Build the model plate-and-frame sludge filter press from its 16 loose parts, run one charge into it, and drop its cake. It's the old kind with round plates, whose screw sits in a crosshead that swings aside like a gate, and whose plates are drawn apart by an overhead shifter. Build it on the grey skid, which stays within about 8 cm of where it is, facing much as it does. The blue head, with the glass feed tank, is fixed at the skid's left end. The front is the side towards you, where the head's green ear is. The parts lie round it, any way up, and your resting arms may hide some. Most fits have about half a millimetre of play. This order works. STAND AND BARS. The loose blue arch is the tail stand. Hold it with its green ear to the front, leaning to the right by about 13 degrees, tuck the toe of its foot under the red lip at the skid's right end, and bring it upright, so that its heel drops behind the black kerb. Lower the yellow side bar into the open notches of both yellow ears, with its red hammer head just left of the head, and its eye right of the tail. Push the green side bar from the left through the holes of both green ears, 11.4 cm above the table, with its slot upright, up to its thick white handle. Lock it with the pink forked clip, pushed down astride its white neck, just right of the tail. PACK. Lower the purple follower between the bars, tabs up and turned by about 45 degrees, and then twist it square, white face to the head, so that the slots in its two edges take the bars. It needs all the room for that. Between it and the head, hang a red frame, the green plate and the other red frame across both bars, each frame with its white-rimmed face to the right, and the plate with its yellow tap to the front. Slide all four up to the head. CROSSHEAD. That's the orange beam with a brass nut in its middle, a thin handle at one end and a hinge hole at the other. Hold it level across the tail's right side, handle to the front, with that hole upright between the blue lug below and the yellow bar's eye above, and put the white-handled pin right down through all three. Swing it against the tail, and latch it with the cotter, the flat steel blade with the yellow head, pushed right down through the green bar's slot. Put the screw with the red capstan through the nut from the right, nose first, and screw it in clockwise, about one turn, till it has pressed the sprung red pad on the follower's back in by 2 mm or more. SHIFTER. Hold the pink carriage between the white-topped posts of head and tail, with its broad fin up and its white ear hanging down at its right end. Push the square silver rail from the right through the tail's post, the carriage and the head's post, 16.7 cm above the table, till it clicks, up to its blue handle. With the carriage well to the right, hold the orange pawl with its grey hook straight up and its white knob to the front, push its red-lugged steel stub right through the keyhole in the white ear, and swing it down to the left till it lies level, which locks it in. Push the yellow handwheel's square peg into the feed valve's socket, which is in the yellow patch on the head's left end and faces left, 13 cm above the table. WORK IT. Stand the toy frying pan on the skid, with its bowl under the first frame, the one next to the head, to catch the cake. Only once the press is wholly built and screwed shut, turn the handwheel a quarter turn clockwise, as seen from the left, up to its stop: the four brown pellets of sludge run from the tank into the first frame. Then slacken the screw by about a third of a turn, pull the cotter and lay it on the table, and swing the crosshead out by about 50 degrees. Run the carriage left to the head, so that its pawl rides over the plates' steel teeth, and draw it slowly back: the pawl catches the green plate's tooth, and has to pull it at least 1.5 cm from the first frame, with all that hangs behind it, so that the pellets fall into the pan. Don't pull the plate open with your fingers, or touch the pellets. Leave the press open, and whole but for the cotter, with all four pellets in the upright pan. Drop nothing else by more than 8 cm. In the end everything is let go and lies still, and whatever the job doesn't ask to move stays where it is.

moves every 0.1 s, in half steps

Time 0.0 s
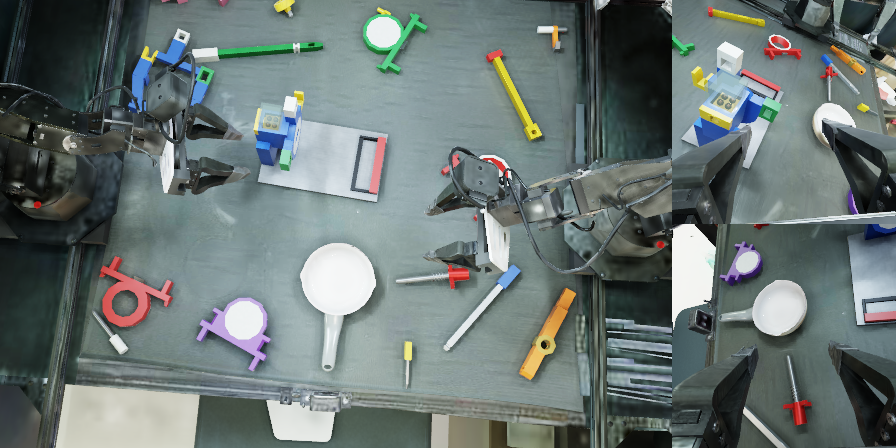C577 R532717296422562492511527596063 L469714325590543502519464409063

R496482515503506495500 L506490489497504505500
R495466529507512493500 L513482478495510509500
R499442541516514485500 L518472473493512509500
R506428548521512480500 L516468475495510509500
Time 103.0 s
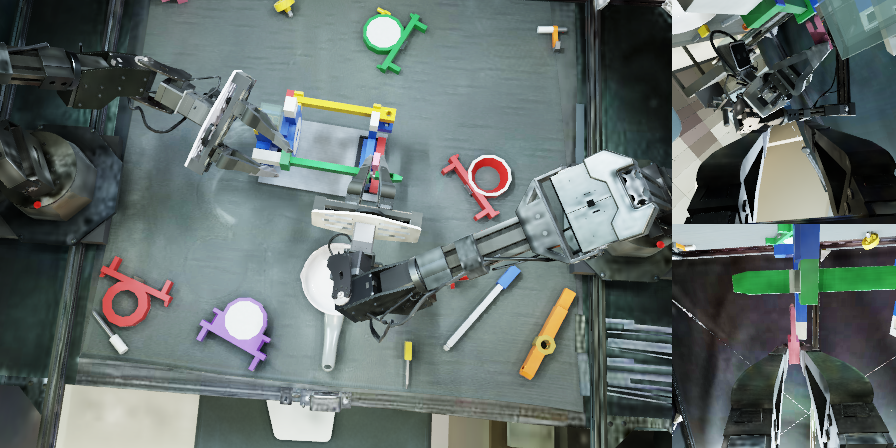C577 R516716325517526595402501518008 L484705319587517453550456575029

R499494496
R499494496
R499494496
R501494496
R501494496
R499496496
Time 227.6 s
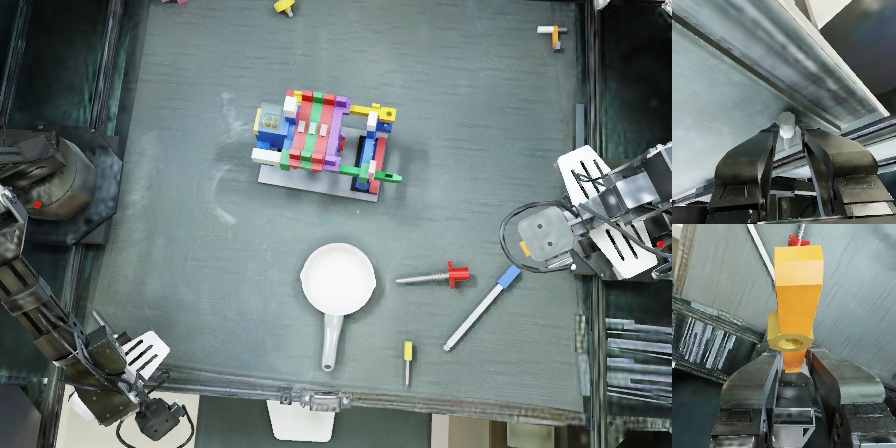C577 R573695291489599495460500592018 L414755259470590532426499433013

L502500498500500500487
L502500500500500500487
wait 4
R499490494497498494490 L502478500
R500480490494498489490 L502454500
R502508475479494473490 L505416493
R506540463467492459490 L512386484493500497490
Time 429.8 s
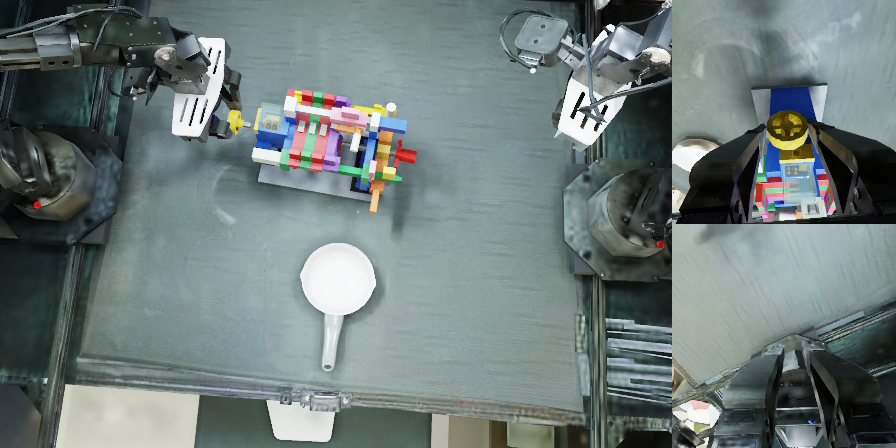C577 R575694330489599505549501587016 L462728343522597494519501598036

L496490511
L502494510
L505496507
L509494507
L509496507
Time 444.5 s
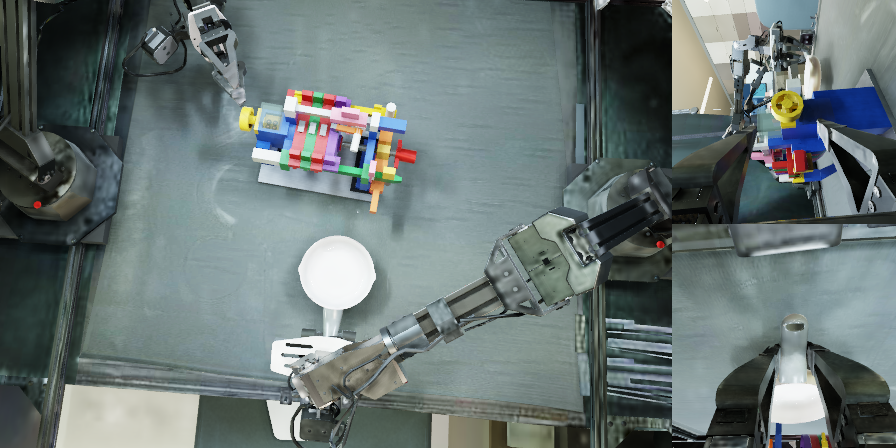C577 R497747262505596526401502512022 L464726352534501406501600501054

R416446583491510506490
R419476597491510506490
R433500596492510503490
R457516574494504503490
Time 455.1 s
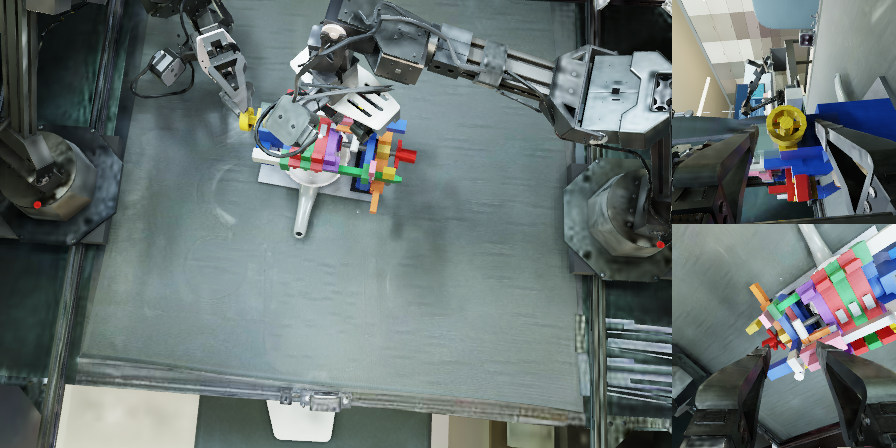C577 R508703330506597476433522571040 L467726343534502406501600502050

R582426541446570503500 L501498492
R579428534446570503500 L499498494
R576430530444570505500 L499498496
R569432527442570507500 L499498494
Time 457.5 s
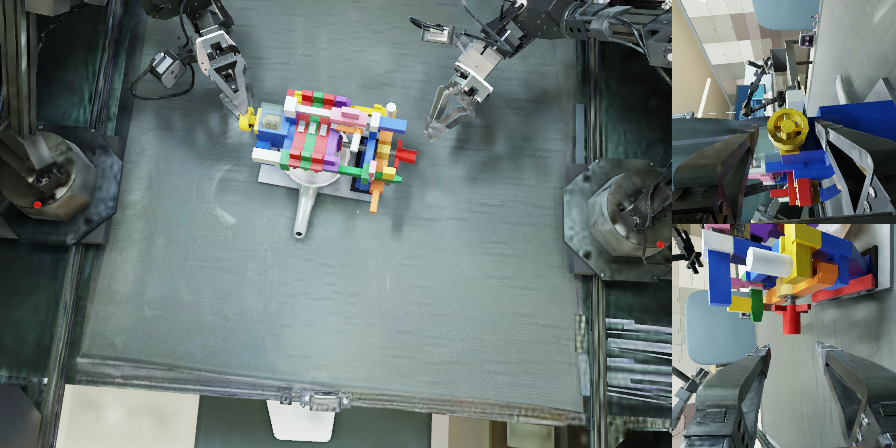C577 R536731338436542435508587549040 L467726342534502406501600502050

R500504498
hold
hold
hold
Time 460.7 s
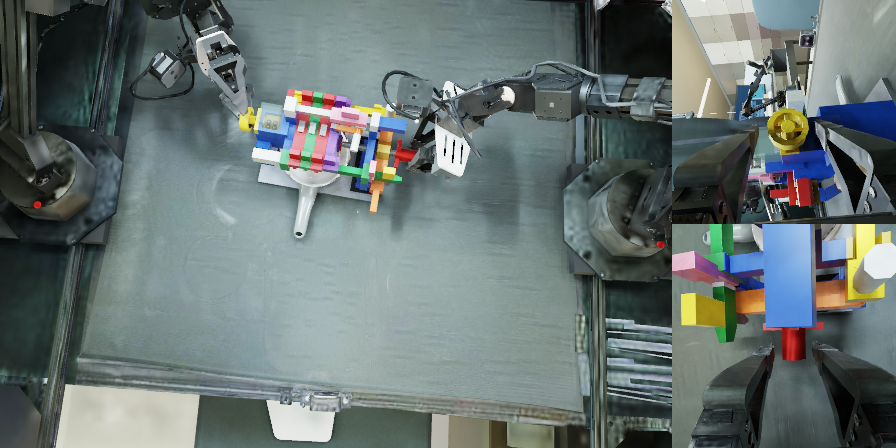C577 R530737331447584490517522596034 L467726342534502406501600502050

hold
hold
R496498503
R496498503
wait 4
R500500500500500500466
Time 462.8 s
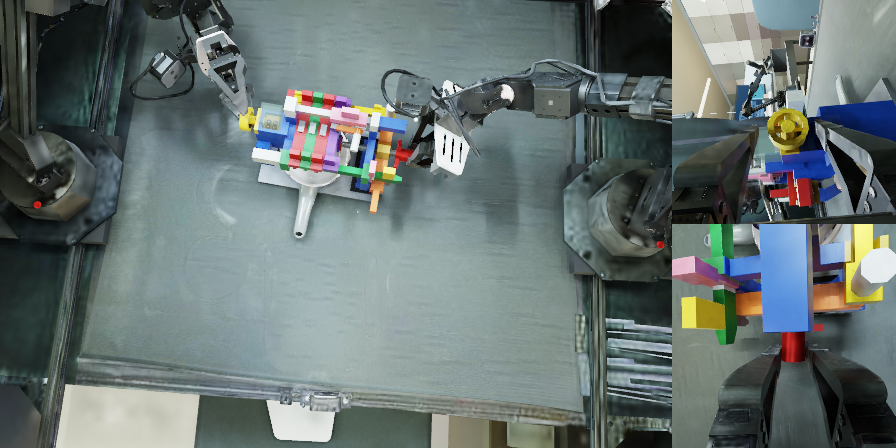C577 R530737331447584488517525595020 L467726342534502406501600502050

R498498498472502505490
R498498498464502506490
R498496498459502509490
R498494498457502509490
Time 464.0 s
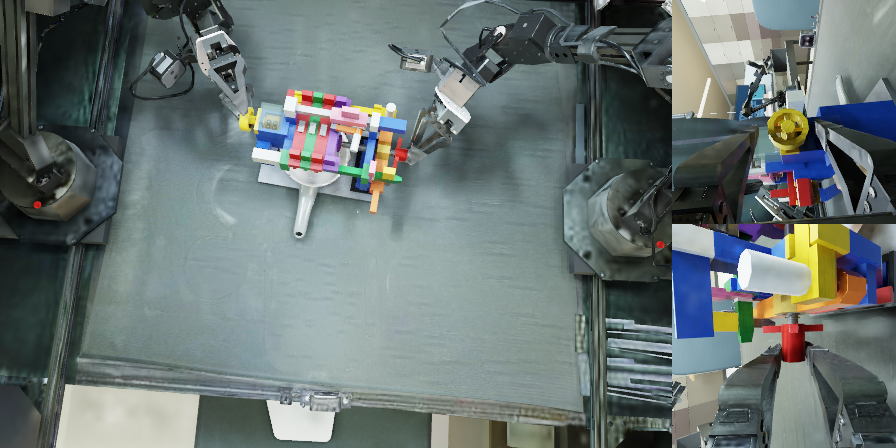C577 R529736330438550440511582557020 L467726342534502406501600502050

R500496500484500503490
R500498502492500501490
hold
hold
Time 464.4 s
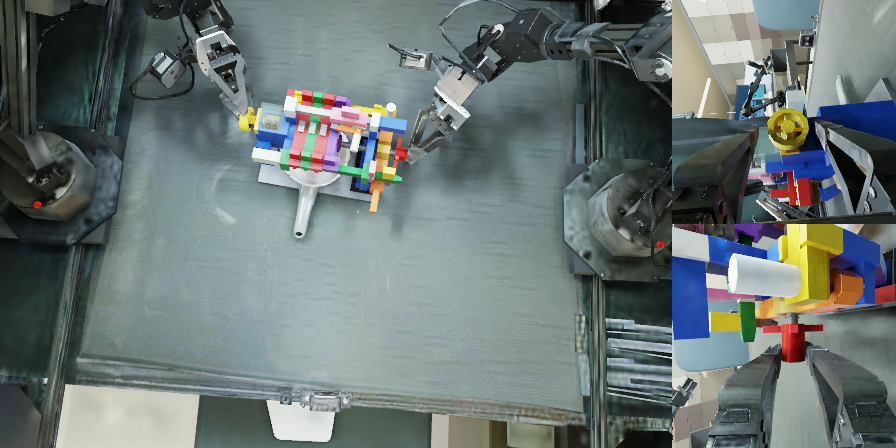C577 R529736330438547437511584553020 L467726342534502406501600502050

hold
hold
R500498498500500502514
R500498498500500502513
R500498500500502502511
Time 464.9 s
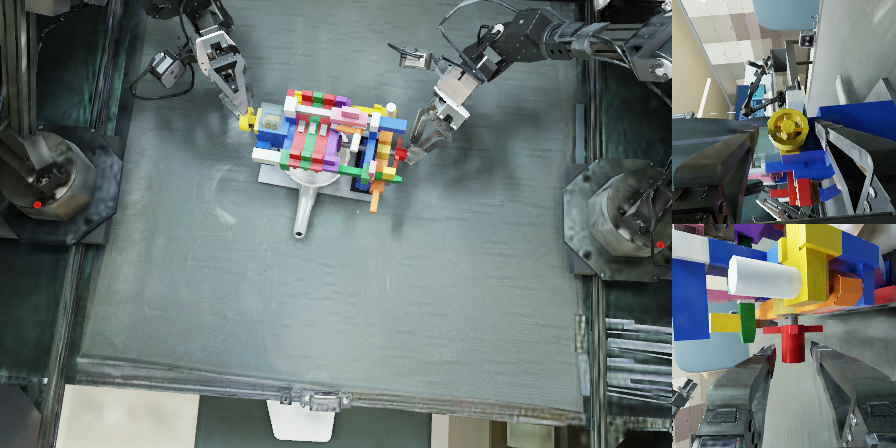C577 R529736331437547438511584553031 L467726342534502406501600502050

hold
hold
hold
R504500497
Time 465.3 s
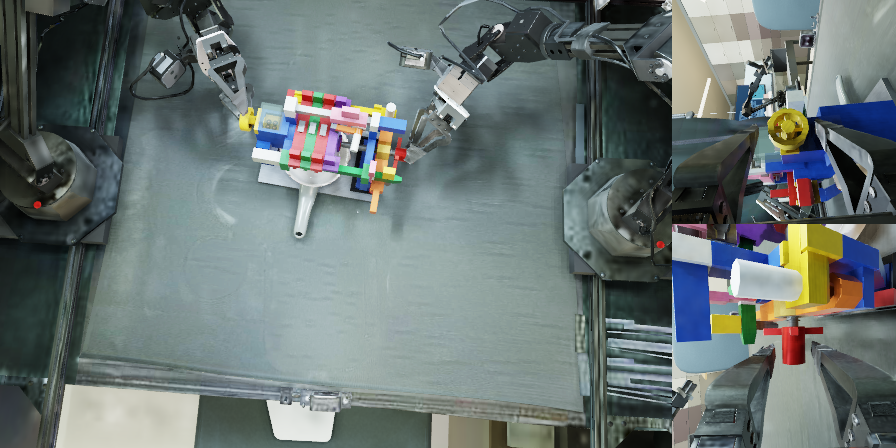C577 R529736331437546438510584553032 L467726342534502406501600502050

R504500497
hold
hold
hold
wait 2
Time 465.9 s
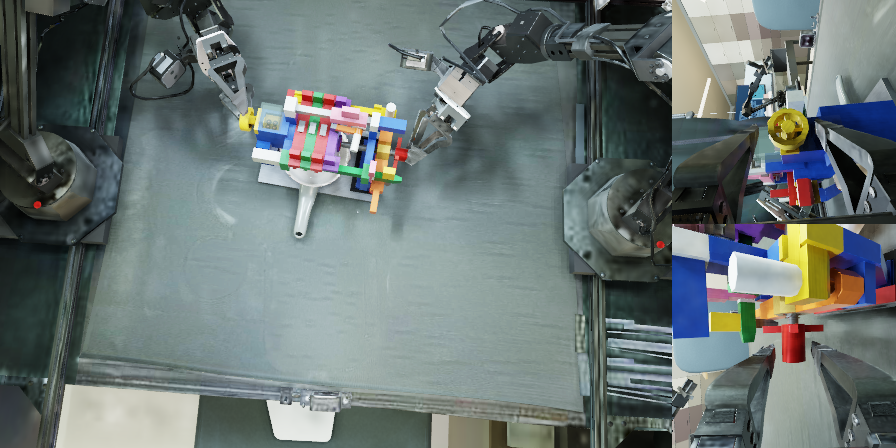C577 R529736330437546438510584553032 L467726342534502406501600502050

L500502500500500500460
L500500500500500500460
L500500500500500500464
L500502500500500500465
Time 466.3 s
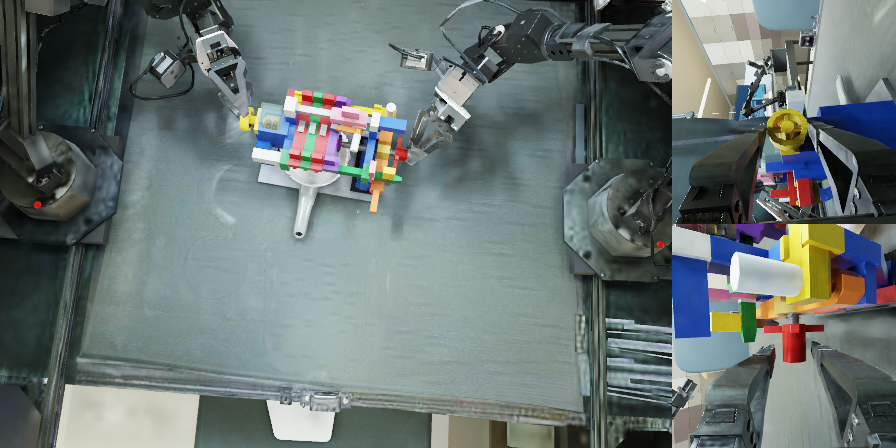C577 R529736330437546438510584553032 L467726342534502406501600502036

L500502500500500500465
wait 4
L500500500508500499490
L500500500516500497490
L500502500528500495490
L500502500537498494490
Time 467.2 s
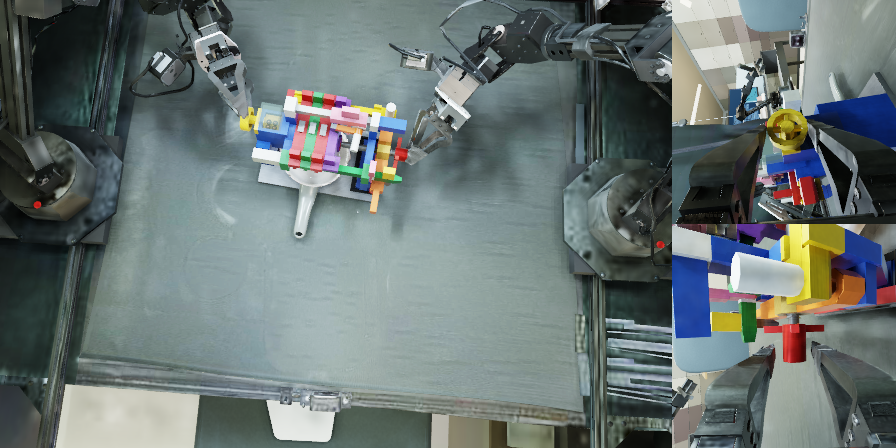C577 R529736330437546438510584553032 L467726342534511407503599513036

L502502500541498493490
L502502500543498491490
L502502500543498491490
L502502500543498493490
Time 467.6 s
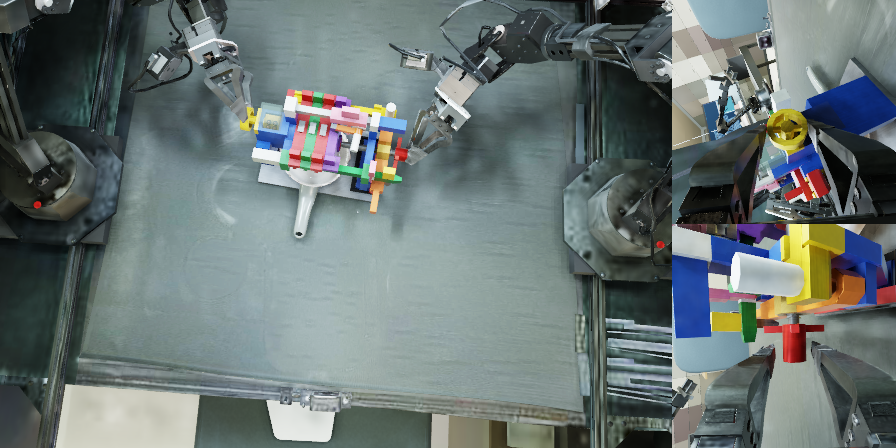C577 R529736330437546438510584553032 L467727342535533413508592538036

L502502500543500493490
L502502500543500491490
L502504500543500491490
L502502500543498491490
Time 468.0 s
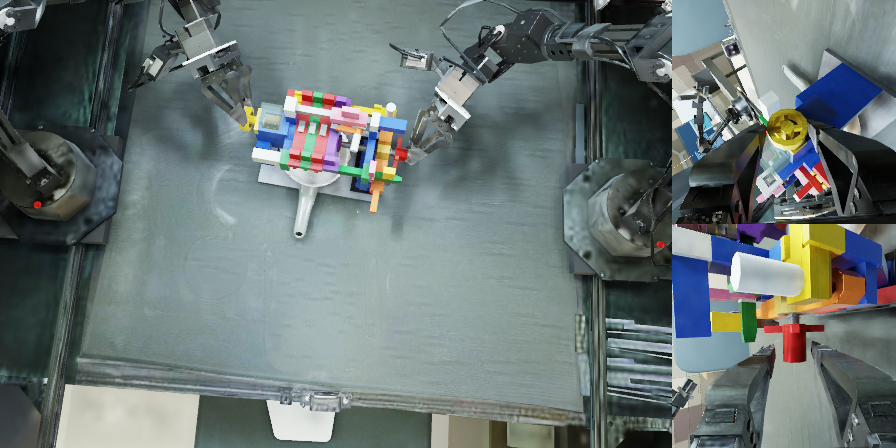C577 R529736330437546438510584553032 L467727342537551422511580558036

L502502502543498493490
L504502501543500491490
L504502501543500491490
L504502501543500491490
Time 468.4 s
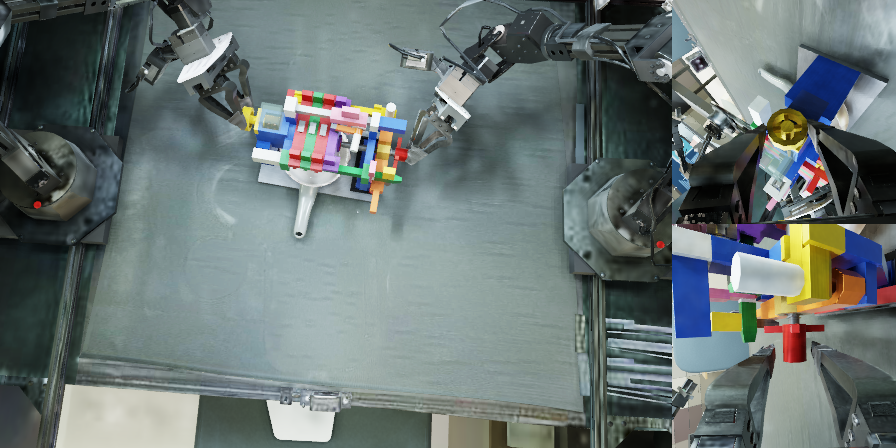C577 R529736330437546438510584553032 L467727343540570441515559579036

L504504501543500491490
L505502503543498491490
L505504503541498491490
L507502503541498491490
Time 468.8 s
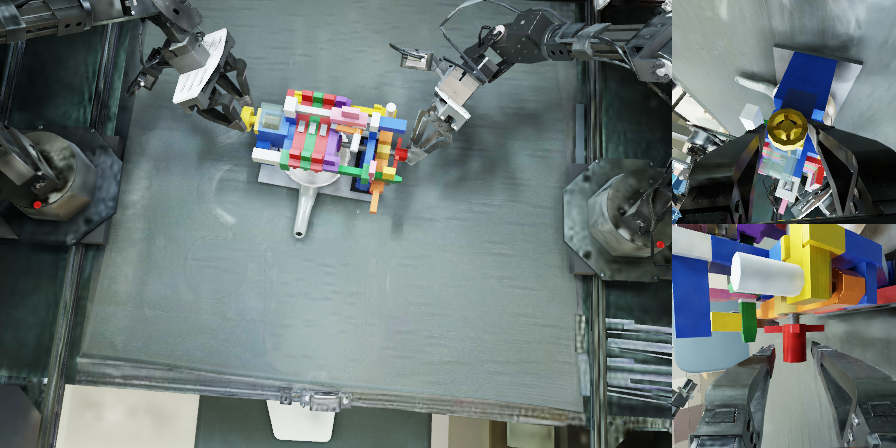C577 R529736330437546438510584553032 L467727343544580460518535592036

L504502501541498493490
L504502501543500493490
L505504503543500491490
L505504503543500491490
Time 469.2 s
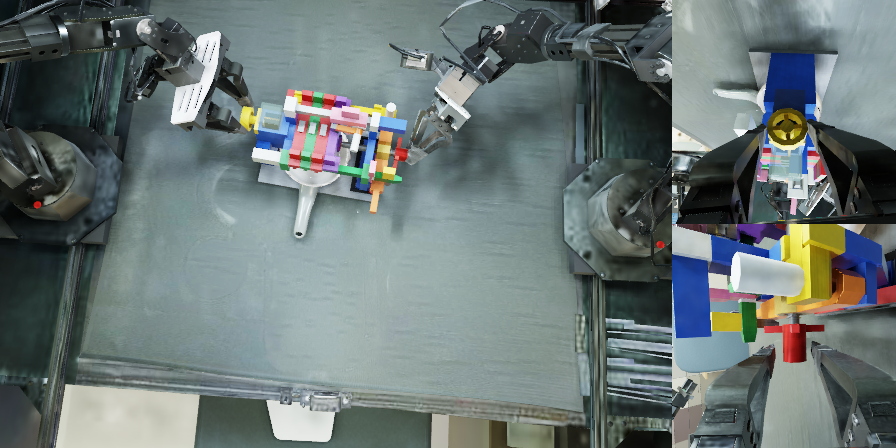C577 R529736330437546438510584553032 L468727344548586483518510598036

L507502503535500492490
L507502503530500495490
L506502501518502497490
L506502501508502499490
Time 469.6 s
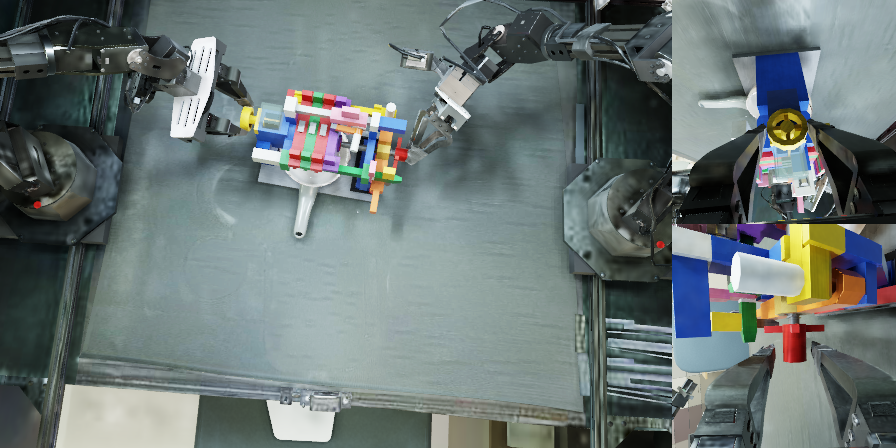C577 R529736330437546438510584553032 L468727344550586495518495598036

L506504501
L506502501
L506502501
L506502501
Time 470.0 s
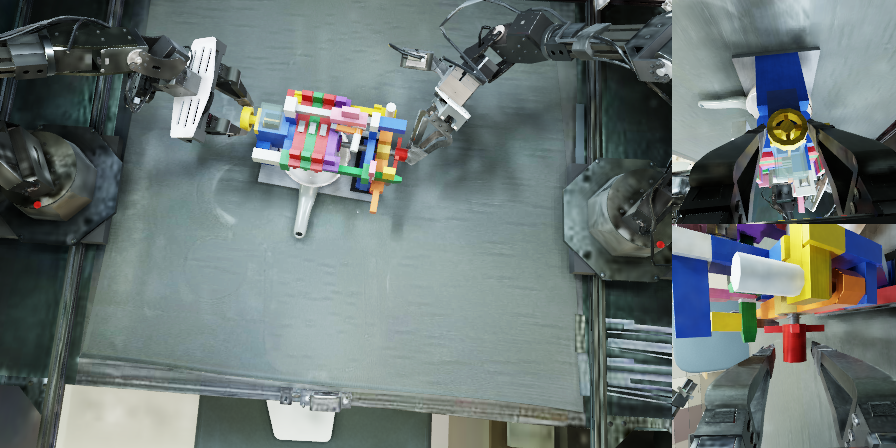C577 R529736330437546438510584553032 L468727344550586496518494598036

L506502501
L506502501
L506502501
L506502501502500500516
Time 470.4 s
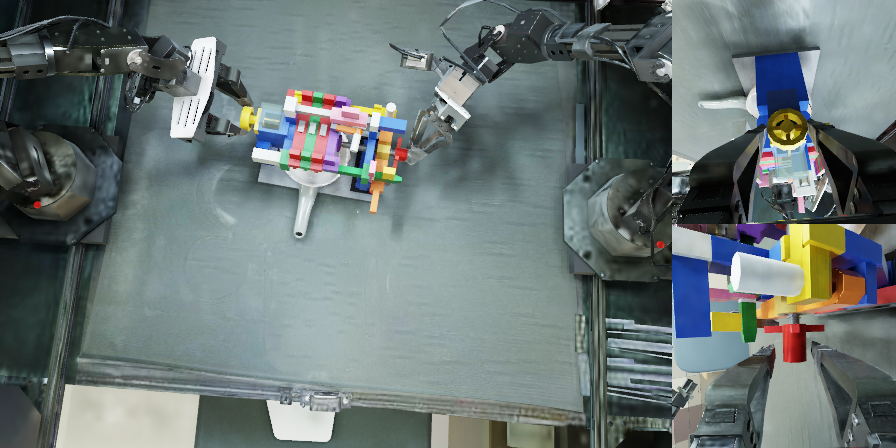C577 R529736330437546438510584553032 L468727344550586496518494598036

L506502501502500498516
L506502501502500498513
L500504500
L498506498
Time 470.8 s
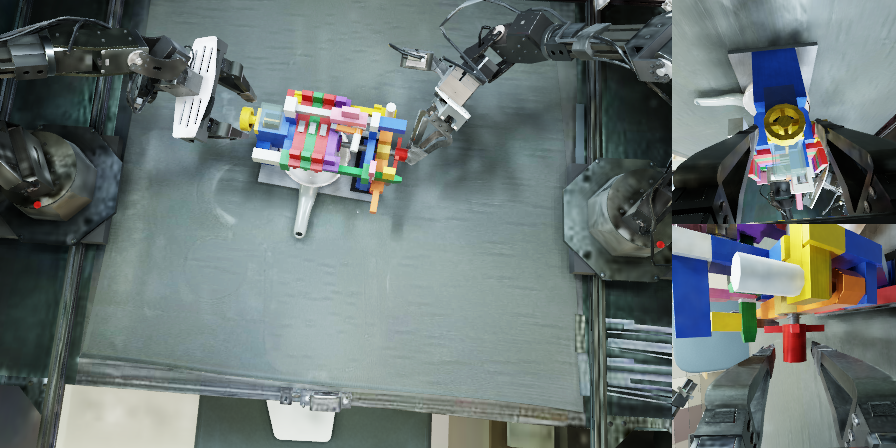C577 R529736330437546438510584553032 L469726344552585497517493598050

L498506498
L498504498
hold
hold
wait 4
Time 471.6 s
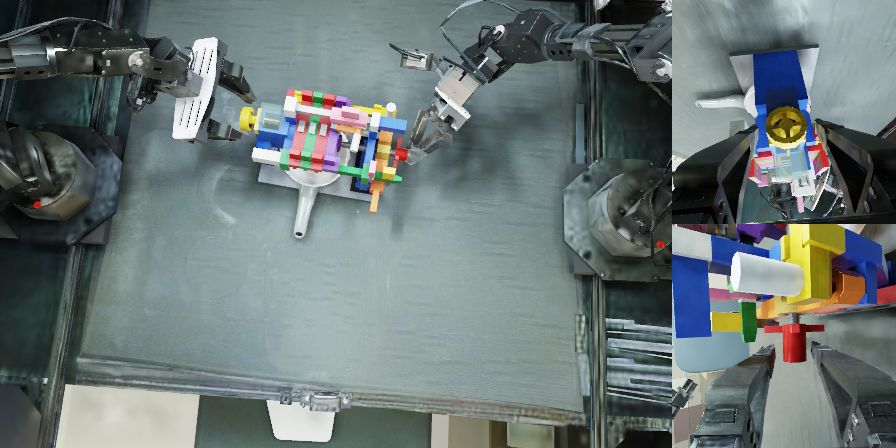C577 R529736330437546438510584553032 L468727344551586496518494598050

R500500500500498500468
R500500500500500500468
R500500500500500500481
R500498500500500500481
R500500502500500500481
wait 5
R500500500506500499490
R500500500512500498490
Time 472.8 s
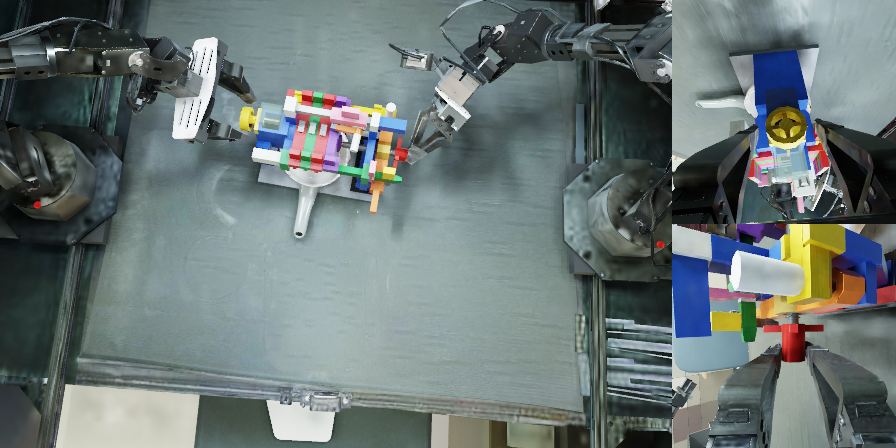C577 R529736330437548438510584554020 L468727344551586496518494598050

R500500500523500494490
R500502502531502493490
R500502502536500494490
R500502502536500494490
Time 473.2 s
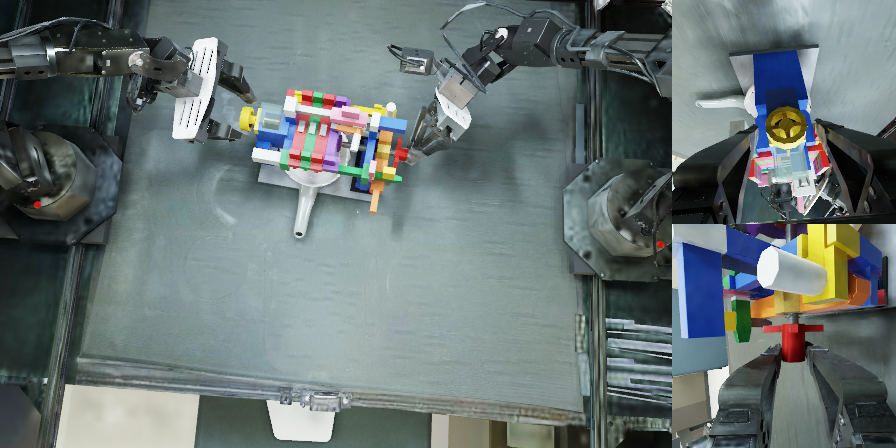C577 R529736330439558446512574566020 L468727344551586496518494598050

R501502504537502494490
R500502502537502494490
R501502504537502494490
R500502502536500494490
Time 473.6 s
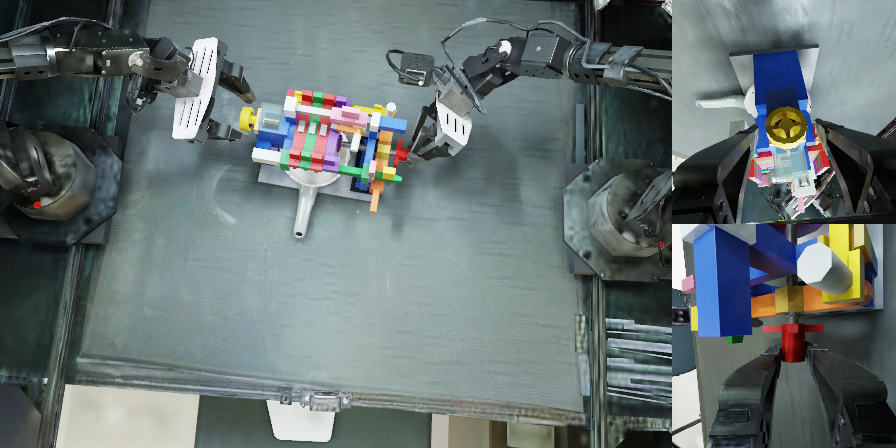C577 R529737331442572462515555582020 L468727344551586496518494598050

R502502502535500492490
R501502504537500494490
R501502504537500494490
R501502504537500494490
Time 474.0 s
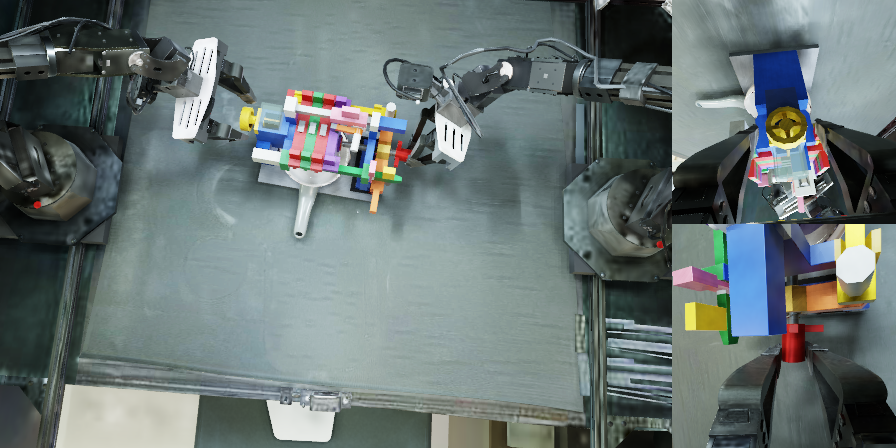C577 R529737331445581478517536592020 L468727344551586496518494598050

R503502504537500494490
R503502506537500494490
R503502506537498494490
R503502504537498494490
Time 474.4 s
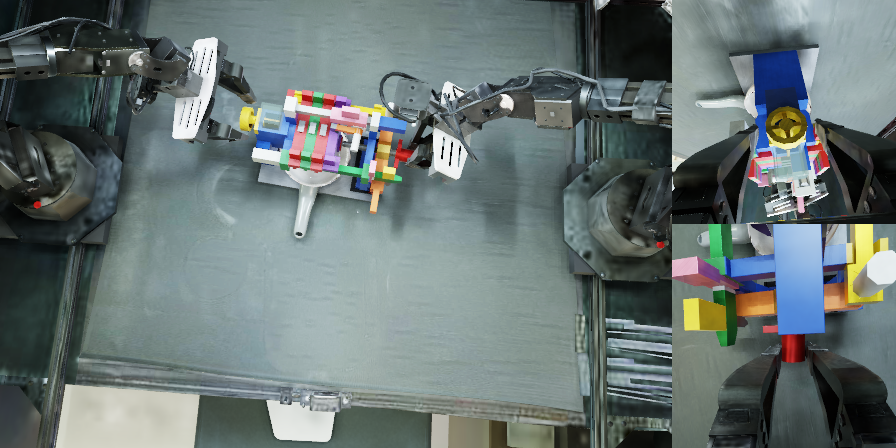C577 R530737331449586494519518596020 L468727344551586496518494598050

R503502506539498493490
R501502506539496493490
R503502506539494493490
R501500508540494495490
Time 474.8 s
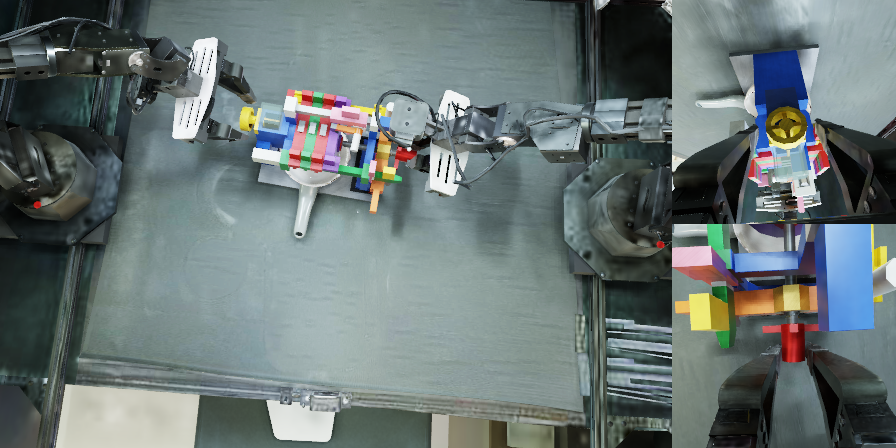C577 R530737332452587513520497598019 L468727344551586496518494598050

R499500504540494495490
R496498503540492495490
R494498501540492495490
R496500501537492494490
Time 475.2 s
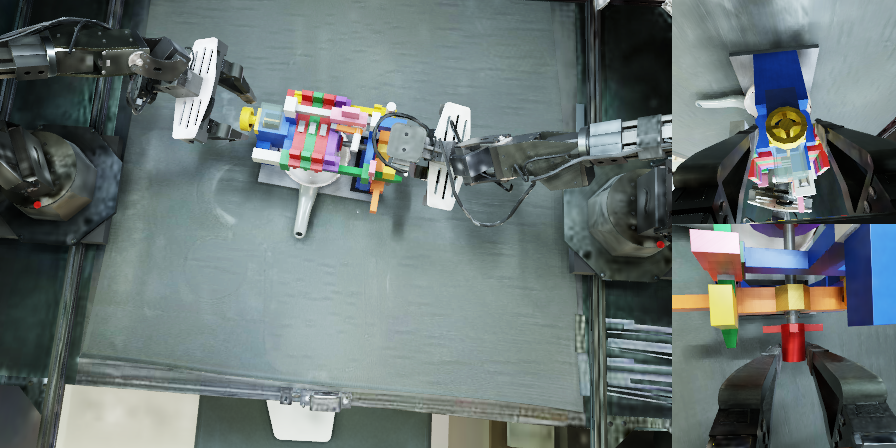C577 R530737332455583533520473594019 L468727344551586496518494598050

R496500501537494494490
R496500501537494494490
R496502501537494492490
R496502499537494492490
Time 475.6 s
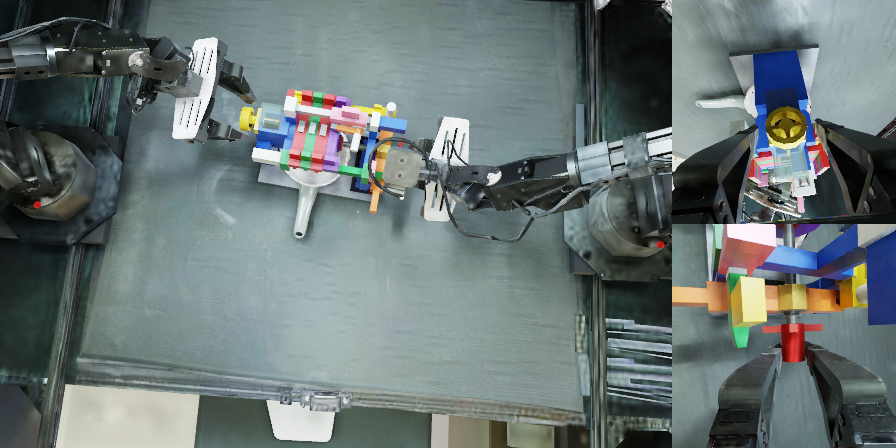C577 R530736332458576550517452586020 L468727344551586496518494598050

R498502498537496492490
R498502498537496492490
R496502499535498492490
R497502496535498492490
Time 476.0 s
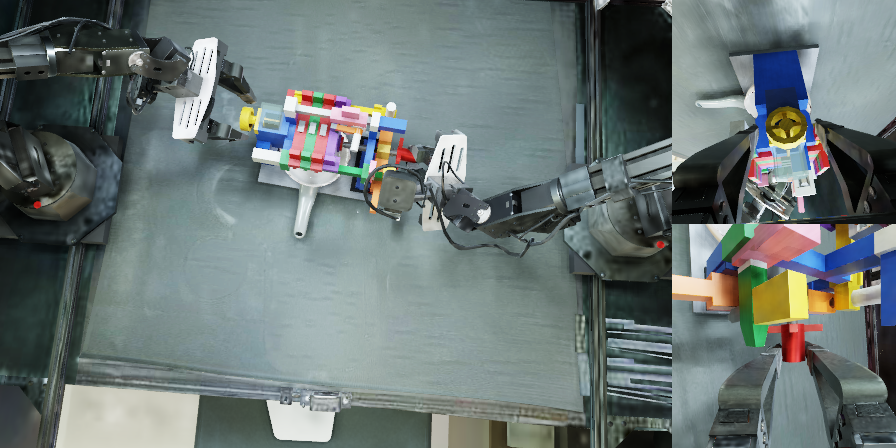C577 R530736333461565565513434574020 L468727344551586496518494598050

R498502498536498494490
R498502498536498494490
R498502498536498494490
R498502500534500494490
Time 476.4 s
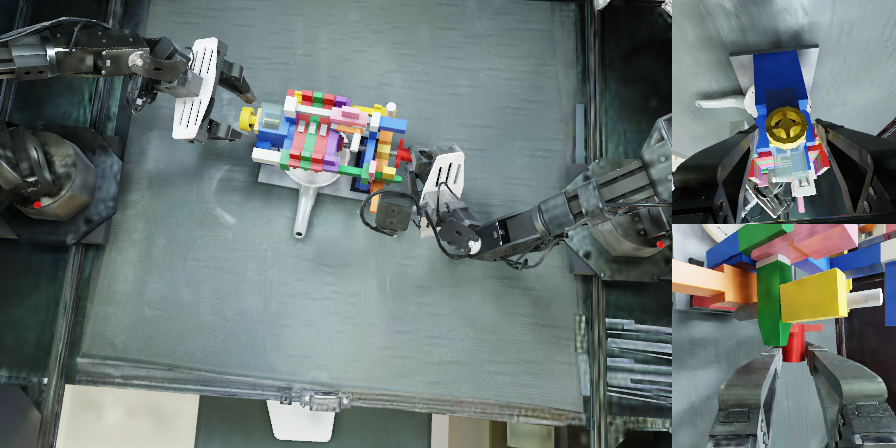C577 R530736333463551578509419558020 L468727344551586496518494598050

R498502498534500494490
R498504498535500492490
R498502498536498494490
R498504500534498494490
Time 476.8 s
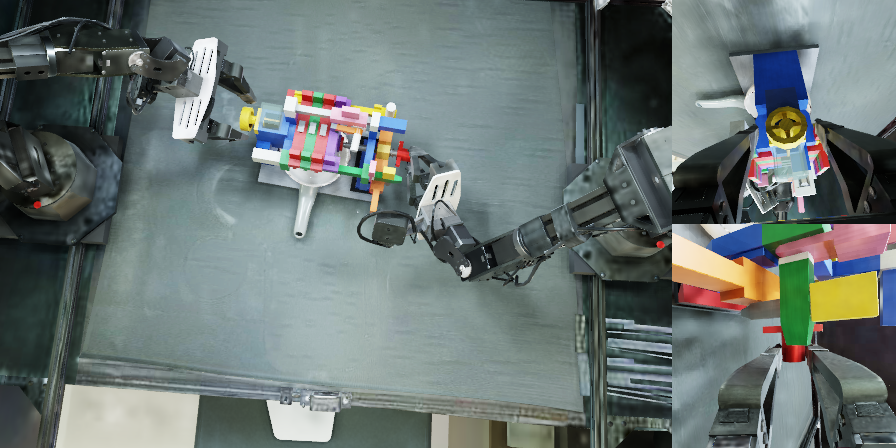C577 R530736333465534587506408539020 L468727344551586496518494598050

R498504500528500495490
R498502498522500496490
R498504498512498498490
R498506498
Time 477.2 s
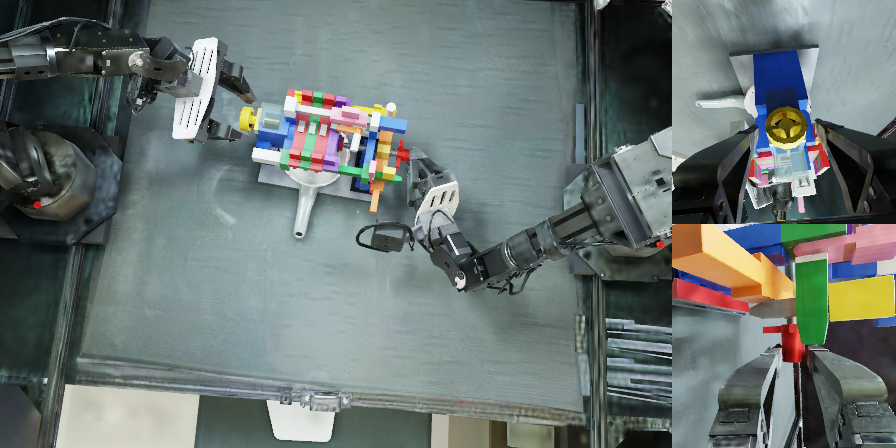C577 R530736333465525590503404527020 L468727344551586496518494598050

R498506498
R498504498
R498506498
R498506498
R498506498
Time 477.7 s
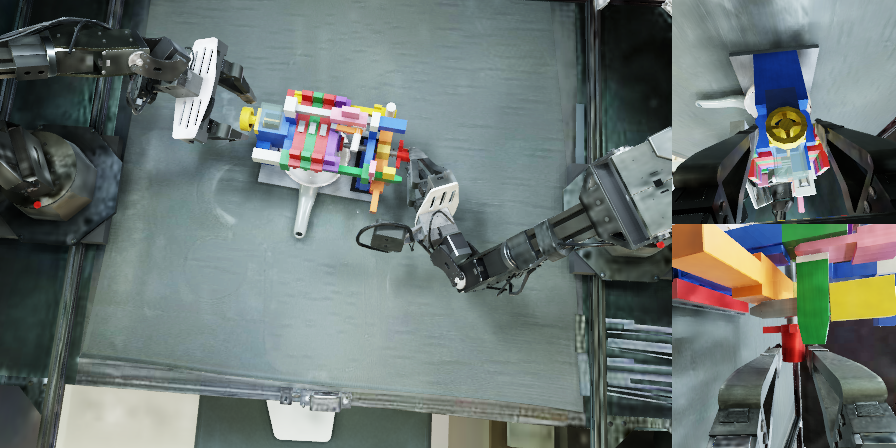C577 R530736333465524591504404527020 L468727344551586496518494598050

R498504498
R498504498
R498504498498500500514
R498504498498500500513
R498502498500500500511
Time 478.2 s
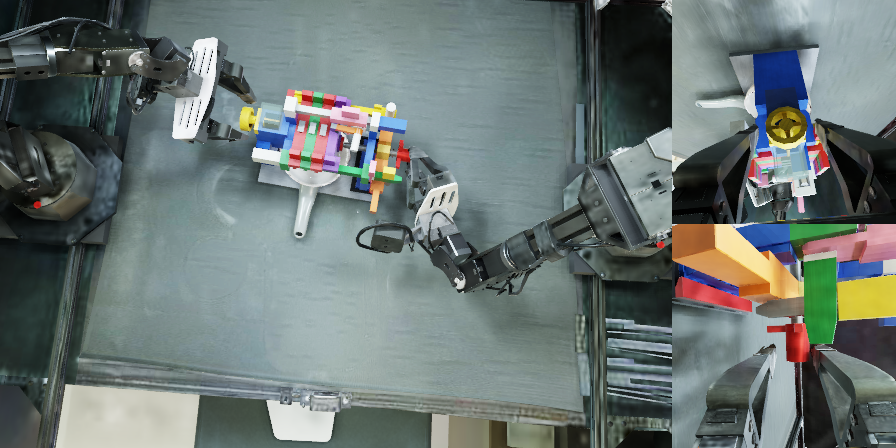C577 R530737333465525590503404528031 L468727344551586496518494598050

hold
hold
hold
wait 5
R509494478 L490482500
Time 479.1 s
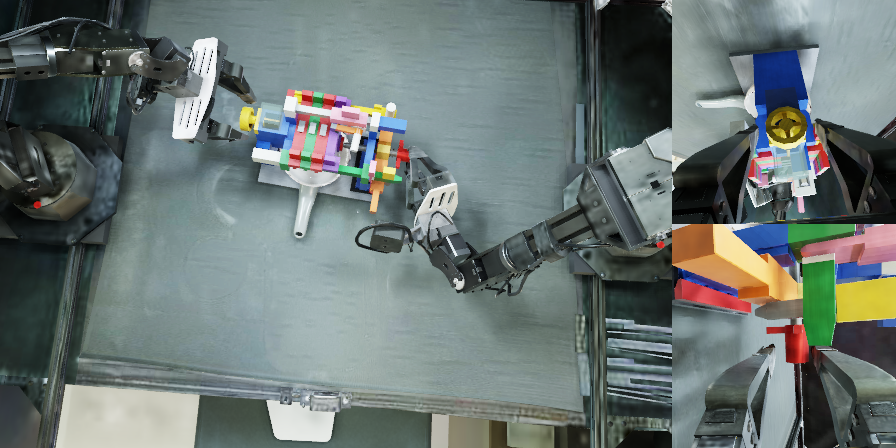C577 R530736333465524591503404527031 L468727344551586496518494598050

R515488457 L478464500
R528484437491504497500 L462432502502502500500
R539480429483508495500 L454410506504504499500
R550498461458518489500 L440410504515526508500
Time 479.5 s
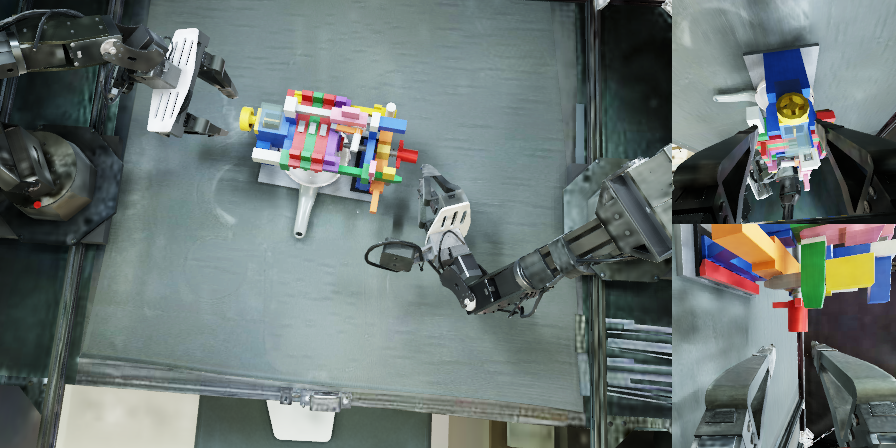C577 R536735324471532590501406534031 L461717342549587495524493597050

R558514494434526482500 L431420499525548518500
R547520504419526489500 L423428501533562527500
R541518501412524496500 L419432503533564531500
R517502483413514512500 L422436507529558530500
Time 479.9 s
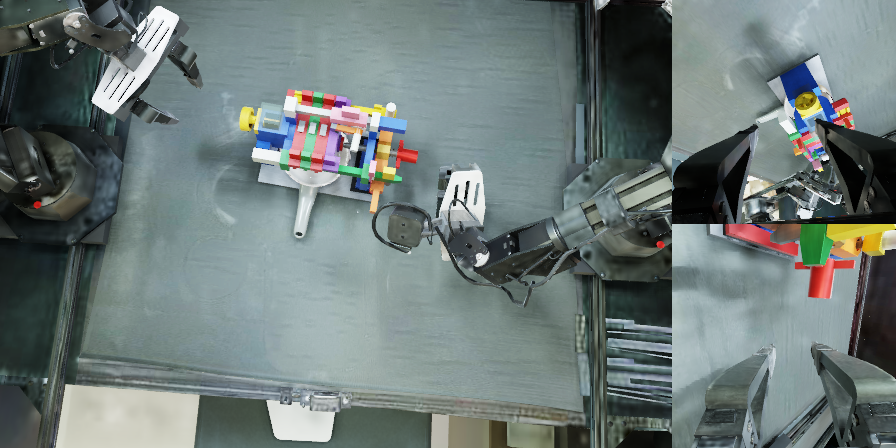C577 R543737323484572568503432573031 L447706342531595496559484579050

R499486472413508525500 L424442506527552528500
R474458468422500541500 L432448507522542525500
R459434470428498554500 L439452508518536521500
R452418480443496560500 L451460508513526516500
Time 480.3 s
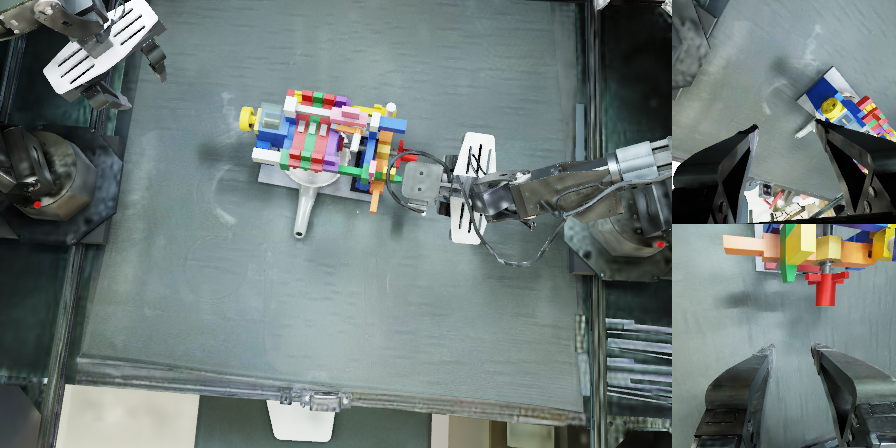C577 R540730318468589534514469594031 L437699342517599500579486560050

R450410490456498562500 L461466508510520513500
R454420502471500556500 L481478505507512507500
R455430509480500548500 L493486505505504503500
R461470508489500530500 L500492502
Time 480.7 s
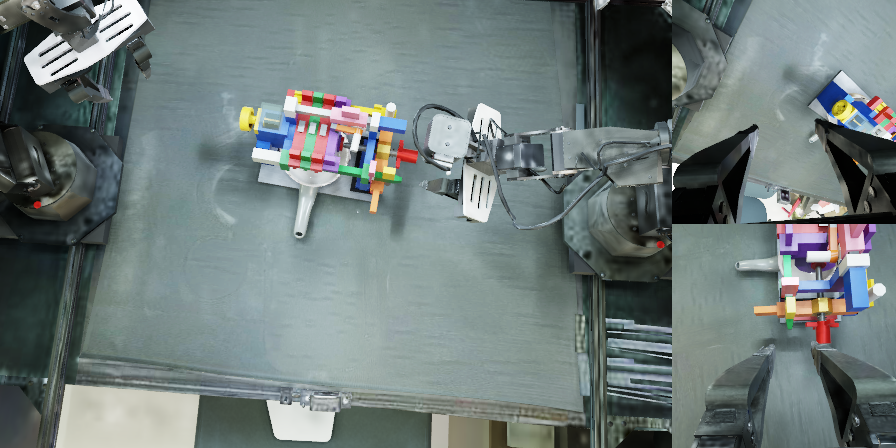C577 R531714318437577515519497598031 L431695343511599503585489552050

R463502510495500517500 L503494504
R476516504497498507500 L503494504
R488514504 L503494504
R496510503 L502496502
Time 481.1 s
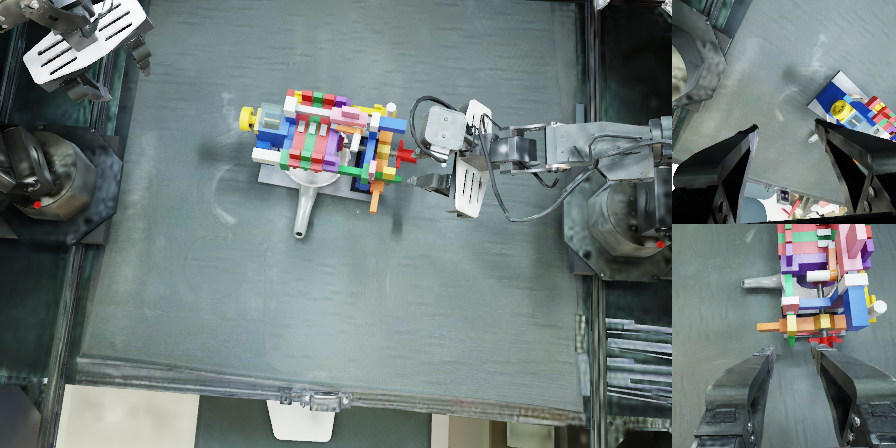C577 R528714319433573513519500598031 L432695343511599503585489552050

R498510500
R498508500
R498508500
R500506502
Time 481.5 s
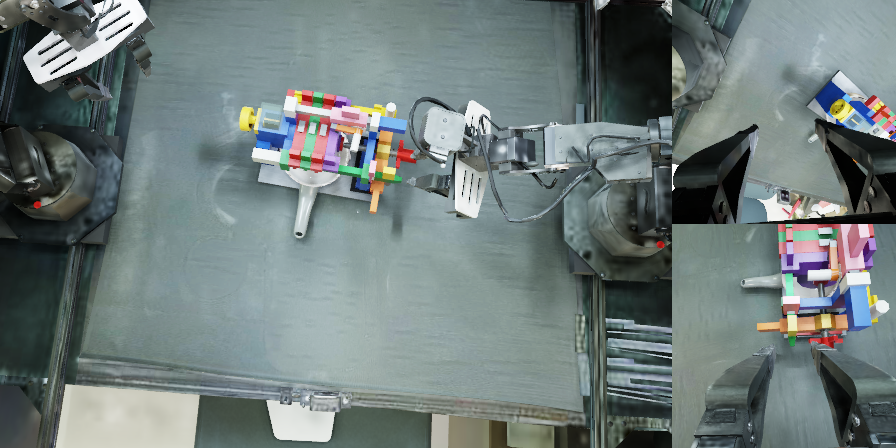C577 R527715319433573513519500598031 L432695343511599504585488552050

R500504502
hold
hold
hold
hold
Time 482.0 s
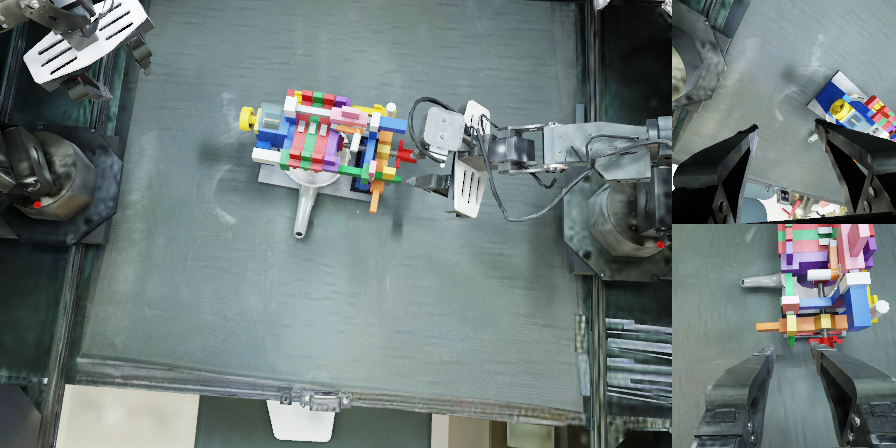C577 R527715319433573513519500598031 L432695343511599504585488552050

R492508501502500500490
R487516504500500500490
R480524503500500498494
R478522504
